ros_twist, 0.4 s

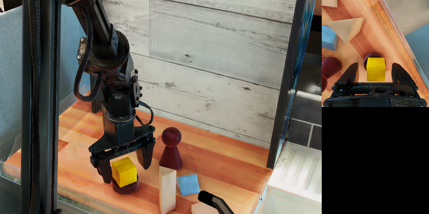R 286 123 42, 2 2 -100, -86 51 -1, 55. Camera -142 -185 513, 71 41 -57, 50 -87 0

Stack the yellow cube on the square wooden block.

twist: {linear: {x: 0.006, y: -0.009, z: -0.005}, angular: {x: 0.00, y: 0.00, z: 0.00}}
gripper: {position: 0.056}
